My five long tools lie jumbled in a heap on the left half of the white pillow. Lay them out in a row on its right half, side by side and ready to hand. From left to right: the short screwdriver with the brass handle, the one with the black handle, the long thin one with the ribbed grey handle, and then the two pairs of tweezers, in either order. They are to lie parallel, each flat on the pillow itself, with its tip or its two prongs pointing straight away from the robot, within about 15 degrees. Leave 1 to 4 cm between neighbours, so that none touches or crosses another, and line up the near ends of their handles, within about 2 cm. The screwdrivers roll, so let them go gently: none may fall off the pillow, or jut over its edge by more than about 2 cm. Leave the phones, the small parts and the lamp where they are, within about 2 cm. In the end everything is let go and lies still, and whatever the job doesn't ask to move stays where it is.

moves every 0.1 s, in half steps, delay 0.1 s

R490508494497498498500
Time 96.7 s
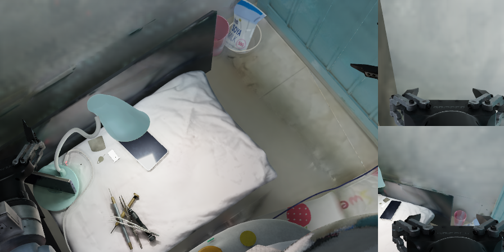C572 R580700357433558547557499582104e638661233 L407704318459530586591502542104e483695174

R481514485496498495500
R456530469489496491486
R435546454483494486486
R413556440480488483477e528474527
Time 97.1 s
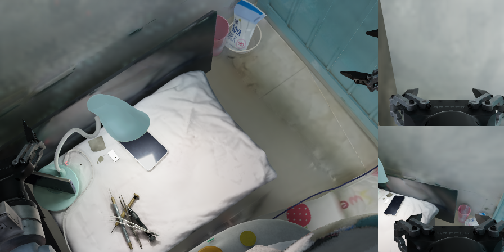C572 R574705353436564542556501583097e640660234 L407704318459530586591502542104e483695174

R403562433479488482484e531474544
R398566425479486482477
R397564427480486483484
R399564428480488483477e575358698
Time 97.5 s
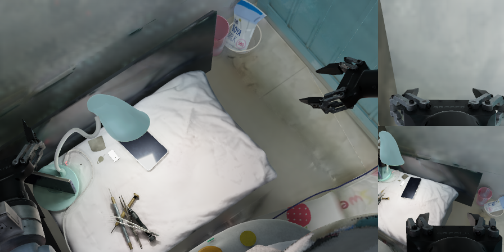C572 R555718341443577528551507586070e645653247 L407704318459530586591502542104e483695174

R409578416479486477484e533382727
R410582411481486478477e480444713
R407572422484486480484
R404568431487490482477
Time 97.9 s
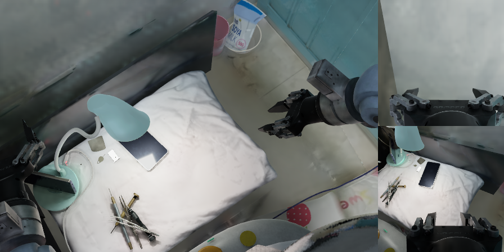C572 R536732327452587513546512588044e650636286 L407704318459530586591502542104e483695174

R398572433489490481484e393556657
R389582424491488477479e360564664
R381592419493486474486e332582656
R374598415497484472492e306596640
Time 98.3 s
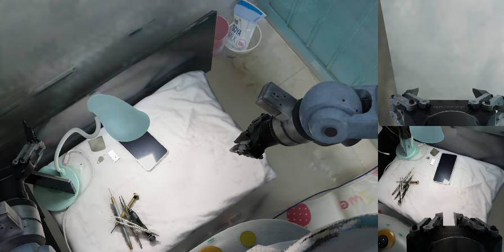C572 R520743315458591504545517588018e635646307 L407704318459530586591502542104e483695174

R373598416501482472500e293598612
R383586427505482477500e305590568
R402572442506490483500
R413572447505496484500
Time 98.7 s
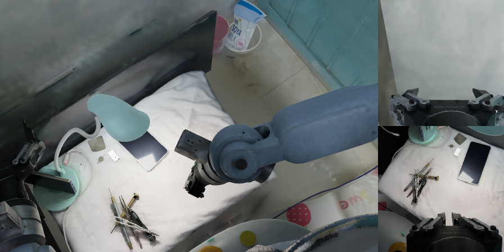C572 R495760298473596501539510592014e599665323 L407704318459530586591502542104e483695174

R408572439502494485500e353560482
R418576443505496484500e353544477
R418574454509496487500
R438566463505496489500
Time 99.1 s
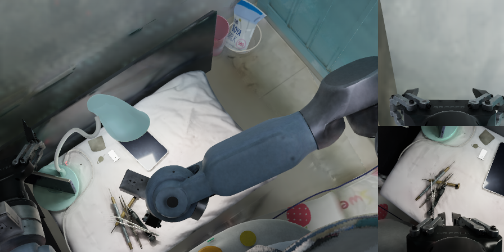C572 R476774285482598503536504593014e570677319 L407704318459530586591502542104e483695174

R456556476504498490500
R483536494504500493500e441488500
R495518497e457474520
R499506513
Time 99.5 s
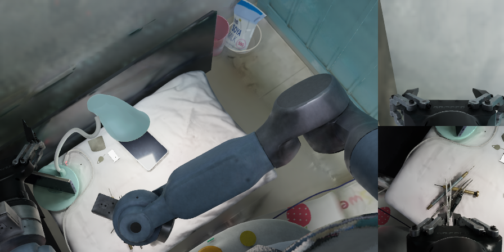C572 R468783279487599504534500594014e554680314 L407704318459530586591502542104e483695174

R500502504
hold
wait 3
R496520500
R493540500
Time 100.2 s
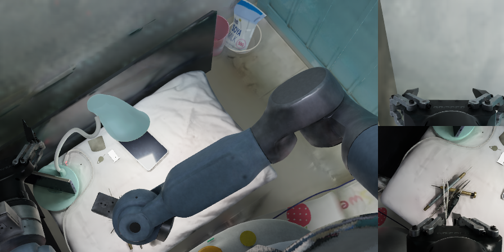C572 R467784280487599505534499594014e552678315 L407704318459530586591502542104e483695174

R496552502e467492496
R500554504e463490498
R497544512
R500538512
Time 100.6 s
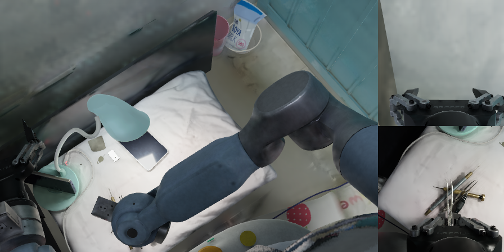C572 R466793280487599505534500594014e546677314 L407704318459530586591502542104e483695174

R500526504
R502518501e480490501
R502510501500498500487e484488506
R500502507501498498487
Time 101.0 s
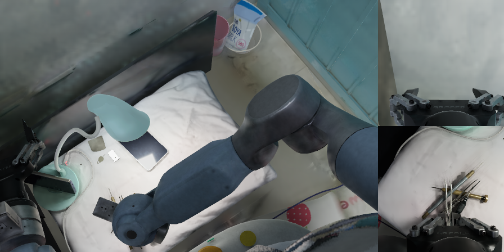C572 R465798280487599505534500594012e543677313 L407704318459530586591502542104e483695174

R501500506501500498490
R501500503500500500490
R501502503500500500490
R501494503
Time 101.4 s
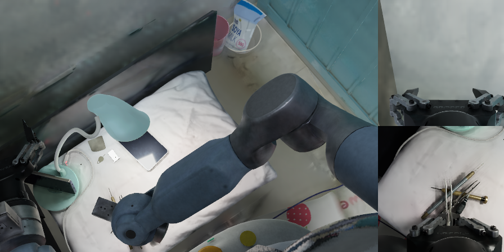C572 R465798280488599505534500594010e543676313 L407704318459530586591502542104e483695174

R501484503
R500468500
R497458498
R495462497e495476523
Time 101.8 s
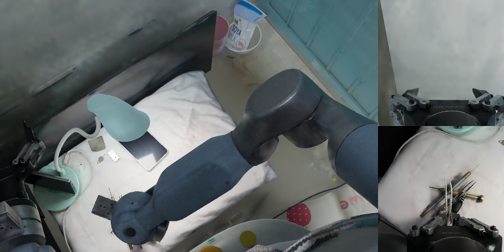C572 R466794281488599505534499594010e543675315 L407704318459530586591502542104e483695174

R498470496e490476522
R500484500
R501494498
hold
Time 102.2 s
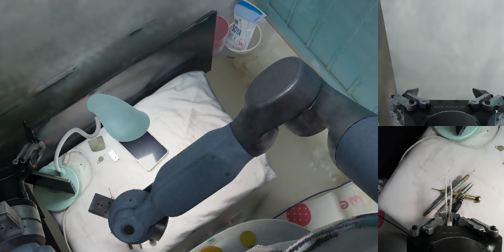C572 R465789280488599505534500594010e543672318 L407704318459530586591502542104e483695174

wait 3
R510500506500504500491
R521502516500508500491
R545504534500516500491
R564502545500522500491
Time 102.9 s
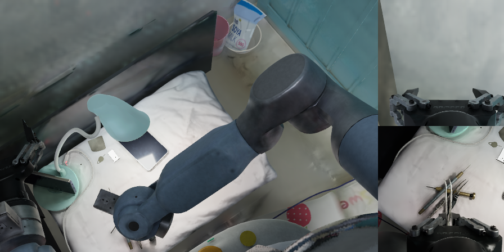C572 R469789284488599506538499592010e547671320 L407704318459530586591502542104e483695174

R585504557498528499491
R592502561497532501491
R598504565499534502491
R597504564499534502491
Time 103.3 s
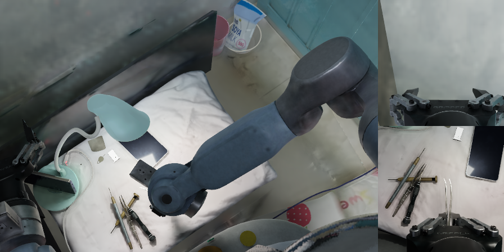C572 R486790298489599509557499582010e564670326 L407704318459530586591502542104e483695174

R594504560497532501491
R594504565497532501491e605494491
R589512562499532502491e597500481
R584520554499530502491
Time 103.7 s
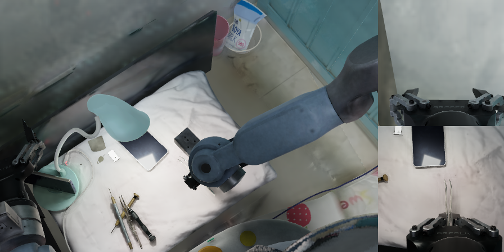C572 R506791312491599511576500566010e584667327 L407704318459530586591502542104e483695174

R558528539500522500491
R542534531500516500491
R519534512500506500491
R513532506
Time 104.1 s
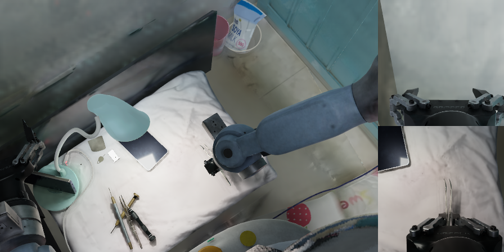C572 R517797320492599512584500554010e593666325 L407704318459530586591502542104e483695174

R499522497e500516486
R501516498e503514488
R501506498499502502518
R498498499499500502518
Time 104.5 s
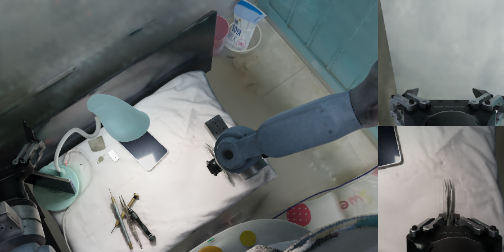C572 R518801321492599512584500554011e593669323 L407704318459530586591502542104e483695174

R500498500500500500514
hold
hold
hold
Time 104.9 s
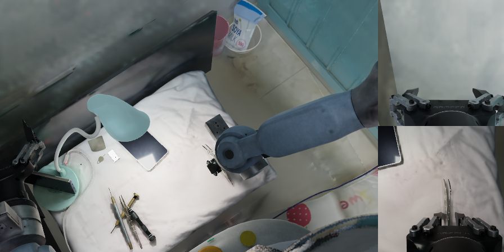C572 R518801321492599512584500554026e593669323 L407704318459530586591502542104e483695174

R499494497
R499486497
R499472494
R499460494
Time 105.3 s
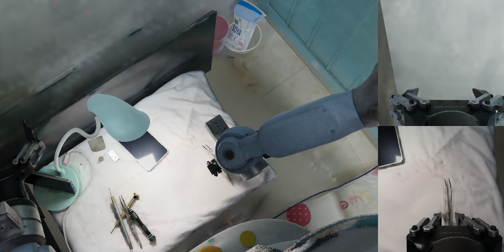C572 R519799320493599512584500554026e594668323 L407704318459530586591502542104e483695174

R477458483499502502500
R461462472498502503500
R430474453497504508500
R415486443497506508500e465544473
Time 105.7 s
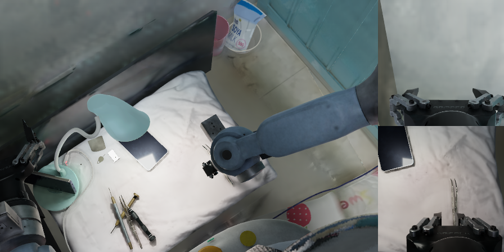C572 R514791316492599512585501552026e593668324 L407704318459530586591502542104e483695174

R402492430496506507494e454556461
R402496430496506507494
R403496433495506508492
R406498435496508507495
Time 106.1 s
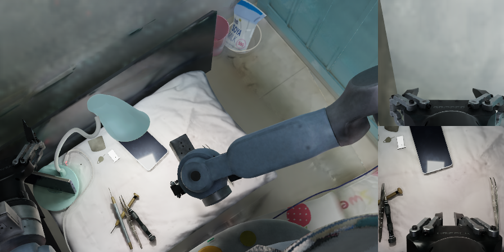C572 R493789303487599510587507549021e582677317 L407704318459530586591502542104e483695174

R406500435497508505500e436548447
R401500432496508507500e437548439
R409504435494508506500
R413508442497508505500
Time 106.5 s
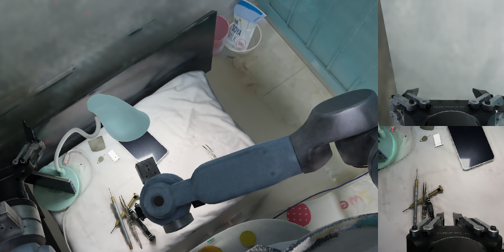C572 R473788289482598508589513544018e569685308 L407704318459530586591502542104e483695174

R433512457498506503500
R452516467498504503500
R477514488
R492510495
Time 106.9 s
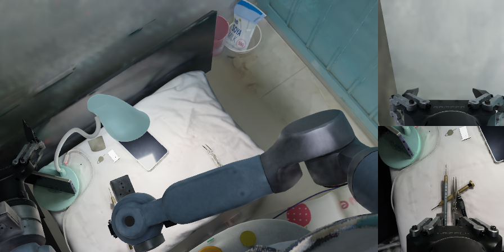C572 R460790280479598506590517540018e558689301 L407704318459530586591502542104e483695174

R498504499
hold
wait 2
R496520500
R490540501
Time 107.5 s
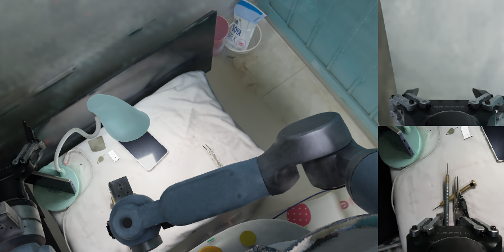C572 R458791280479597507590517540018e556689300 L407704318459530586591502542104e483695174

R496546502
R501540503
R501528503
R502520501
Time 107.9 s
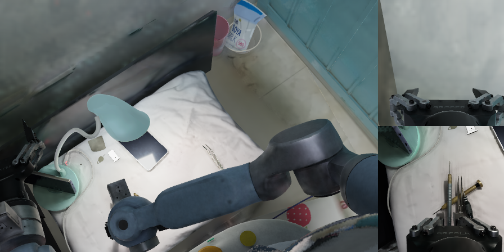C572 R457798281479597507590517540018e553690297 L407704318459530586591502542104e483695174

R502510501499500497482
R501504498498498499482
R501502498500500500491
R501500503500500500493
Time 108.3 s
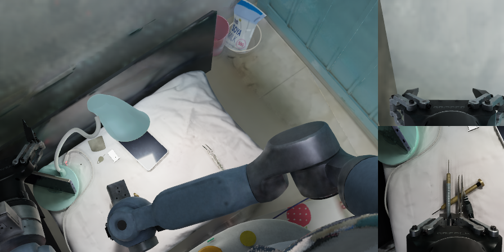C572 R457800280479598506590517540008e552690296 L407704318459530586591502542104e483695174

R502500501500500500493
R502500501500500500493
R500492500
R500484500
R497470501
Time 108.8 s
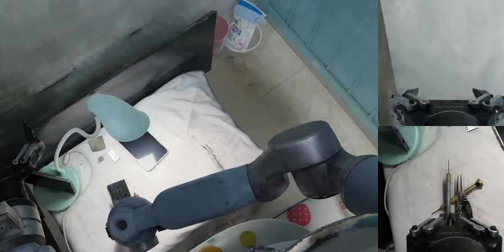C572 R457800280480598506590516540008e553690297 L407704318459530586591502542104e483695174

R496458502
R494460501
R494468498
R497484501
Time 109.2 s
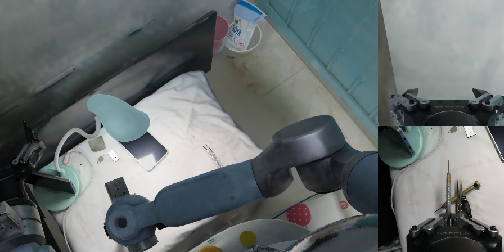C572 R457793280480598506590516540008e554689299 L407704318459530586591502542104e483695174

R496494502
hold
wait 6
R510500506
R522500514497498501493
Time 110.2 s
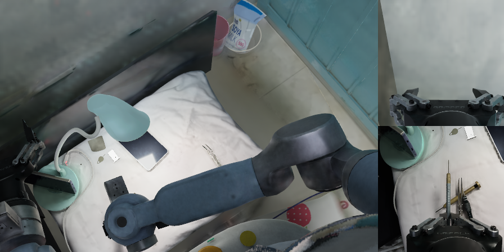C572 R457791281479598506590517540008e556689300 L407704318459530586591502542104e483695174

R548498528494494501493
R566498542493492503493
R584498554494492501493
R592496556494492498493
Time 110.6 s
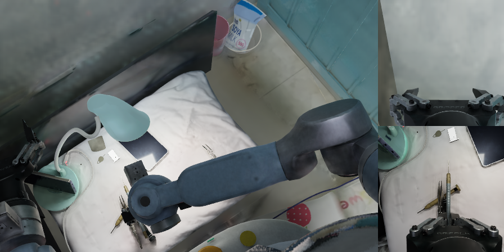C572 R469792288479598502588519543008e567686306 L407704318459530586591502542104e483695174

R595494559496492495493e588478523
R594494560499490494493e581480514
R599498554499492490493
R601502557502492485493
